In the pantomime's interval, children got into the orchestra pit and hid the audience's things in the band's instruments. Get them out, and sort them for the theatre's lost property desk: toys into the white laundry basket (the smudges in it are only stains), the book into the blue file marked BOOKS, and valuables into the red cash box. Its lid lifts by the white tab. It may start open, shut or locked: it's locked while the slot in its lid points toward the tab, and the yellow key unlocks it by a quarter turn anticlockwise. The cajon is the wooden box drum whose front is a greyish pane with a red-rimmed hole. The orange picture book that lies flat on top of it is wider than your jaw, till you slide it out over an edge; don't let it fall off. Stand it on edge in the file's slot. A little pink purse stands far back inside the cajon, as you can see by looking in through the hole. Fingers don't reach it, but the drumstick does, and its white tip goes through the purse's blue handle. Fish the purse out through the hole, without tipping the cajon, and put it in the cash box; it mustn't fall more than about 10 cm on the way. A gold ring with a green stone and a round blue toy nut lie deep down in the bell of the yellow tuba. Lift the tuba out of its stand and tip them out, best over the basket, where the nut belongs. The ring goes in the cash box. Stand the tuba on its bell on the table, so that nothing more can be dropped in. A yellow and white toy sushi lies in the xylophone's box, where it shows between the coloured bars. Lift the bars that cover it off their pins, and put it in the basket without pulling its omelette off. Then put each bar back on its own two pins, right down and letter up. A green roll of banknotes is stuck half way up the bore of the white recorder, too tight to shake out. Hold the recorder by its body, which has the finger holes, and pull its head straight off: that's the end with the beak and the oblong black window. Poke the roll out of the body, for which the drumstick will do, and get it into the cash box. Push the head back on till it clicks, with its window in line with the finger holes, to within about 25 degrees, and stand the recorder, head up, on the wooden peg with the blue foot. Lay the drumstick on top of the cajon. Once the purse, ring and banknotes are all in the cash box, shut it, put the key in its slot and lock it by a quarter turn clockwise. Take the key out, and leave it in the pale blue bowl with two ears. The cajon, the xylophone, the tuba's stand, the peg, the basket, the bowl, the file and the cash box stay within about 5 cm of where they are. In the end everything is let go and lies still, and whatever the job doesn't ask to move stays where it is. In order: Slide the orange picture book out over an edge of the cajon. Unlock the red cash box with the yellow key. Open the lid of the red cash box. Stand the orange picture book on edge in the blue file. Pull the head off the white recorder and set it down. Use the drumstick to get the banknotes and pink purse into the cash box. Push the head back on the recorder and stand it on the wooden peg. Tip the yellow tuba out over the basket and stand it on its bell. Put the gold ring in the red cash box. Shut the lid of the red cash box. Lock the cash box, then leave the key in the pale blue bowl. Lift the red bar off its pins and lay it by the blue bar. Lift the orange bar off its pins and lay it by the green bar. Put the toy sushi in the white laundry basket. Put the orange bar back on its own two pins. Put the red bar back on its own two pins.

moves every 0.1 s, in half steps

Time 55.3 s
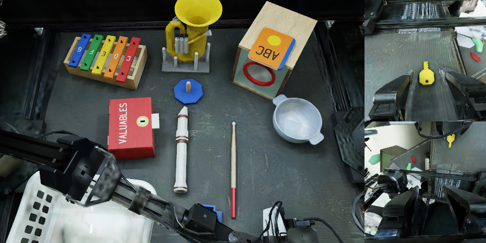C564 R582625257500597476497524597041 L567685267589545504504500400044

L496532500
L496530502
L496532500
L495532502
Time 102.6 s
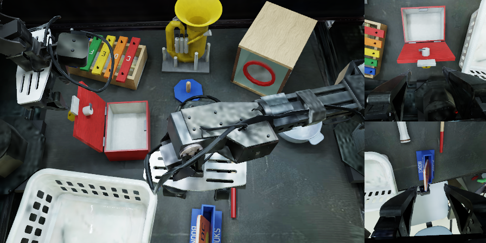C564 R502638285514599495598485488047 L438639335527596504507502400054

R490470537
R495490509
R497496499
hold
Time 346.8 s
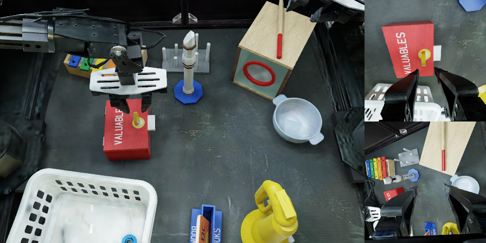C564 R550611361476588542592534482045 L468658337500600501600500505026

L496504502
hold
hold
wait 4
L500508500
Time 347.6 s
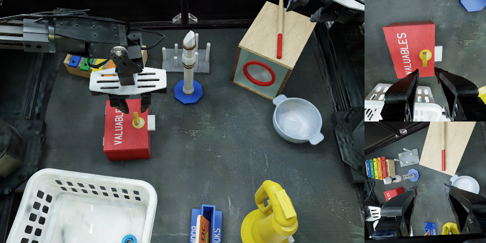C564 R550611361476588542592534482045 L468659337499600501600501505026

L500516500
L500528500
L502530499501500502500
L501528502
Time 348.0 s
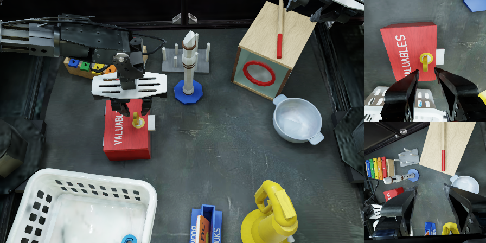C564 R550611361476588542592534482045 L467663337498600501600502505026

L500518500
L502514499
L501516497
L502516499
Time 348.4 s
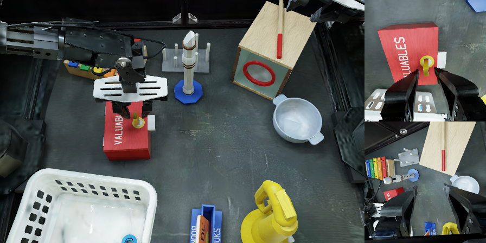C564 R550611361476588542592534482045 L467666337498600501600502505026

L502516499
L501516497502498499500
L501514497
L501506497
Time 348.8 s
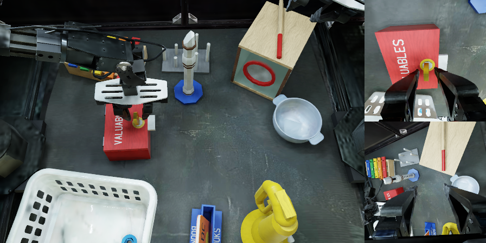C564 R550611361476588542592534482045 L467669337498600501600502506026

L503502497
hold
hold
hold
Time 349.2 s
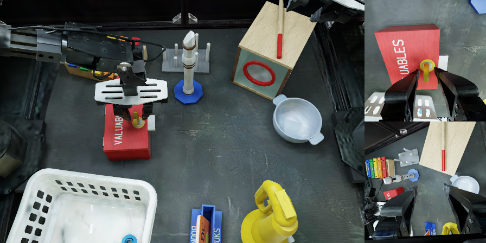C564 R550611361476588542592534482045 L467669337498600502600502506026

L501500497500500500474
L501500497500500500474
L501500497500500500487
L501500497500502500493
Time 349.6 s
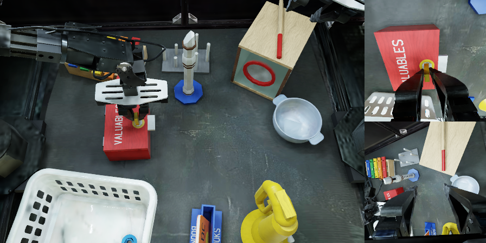C564 R550611361476588542592534482045 L467669337498600502600502506008

L501500497500500500493
L501500497500500500493
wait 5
L500500500500508500493
L500500500498516501493
L502500499498528501493
L500500500498536501493
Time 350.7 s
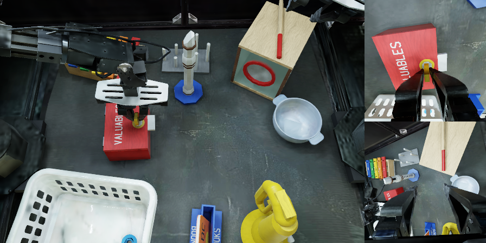C564 R550611361476588542592534482045 L468669337498600502600502495007

L500500500498538501493
L502500499500540500493
L500502500499540503493
L500504500499540503493
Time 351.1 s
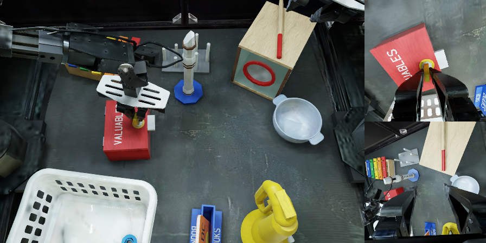C564 R550611361476588542592534482045 L468669337498600502595502470007

L500502500498540501493
L501502497498540501493
L499504498498540501493
L499504498499542503493
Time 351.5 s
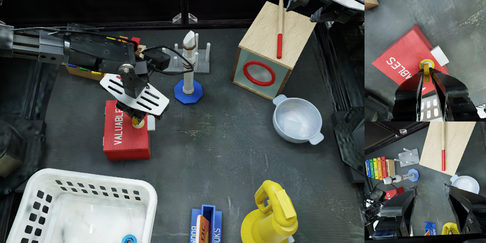C564 R550611361476588542592534482045 L468669338498600502585502447007

L499504498499542503493
L499504498498540501493
L499506498499540503493
L499504498499540503493
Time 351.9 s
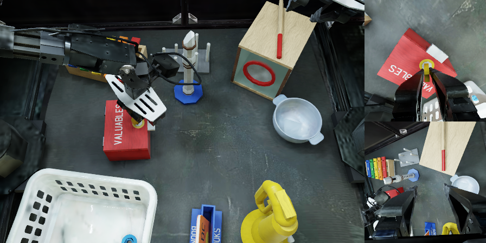C564 R550611361476588542592534482045 L469669338499600502568503427007

L499506498499540503493
L498506496499540503493
L499506498498540501493
L499506498498540501493
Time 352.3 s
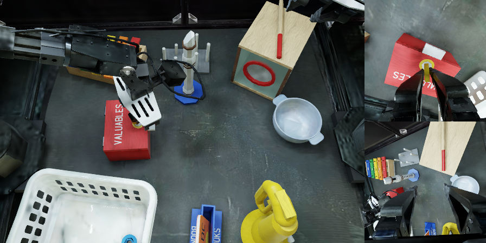C564 R550611361476588542592534482045 L469669338499600503551503414007

L497506499498540501493
L497506499499540503493
L497506497499540503493
L497506499499540503493
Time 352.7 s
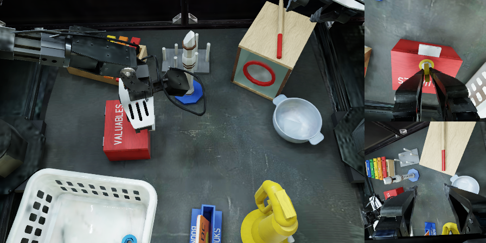C564 R550611361476588542592534482045 L470669337499600503524503403007

L497506499498540501493
L497506499498540501493
L496506500499540503493
L497506499498540501493
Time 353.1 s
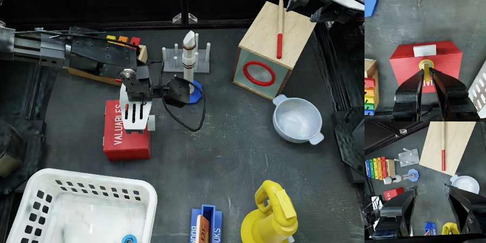C564 R550611361476588542592534482045 L470669337499600503498503400007

L496506500498526501493
L496506500498510501493
L497504499
L496504502
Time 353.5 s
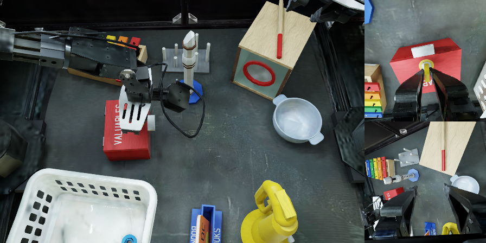C564 R550611361476588542592534482045 L470669337499600503491502400007

L496506502
L496506500
L496506502
L496504502
L496506500
L496506502
L496506500498496501493
L496506502500492500493
L501502502500482500493
L508498503501476497493
L507488501499484498493
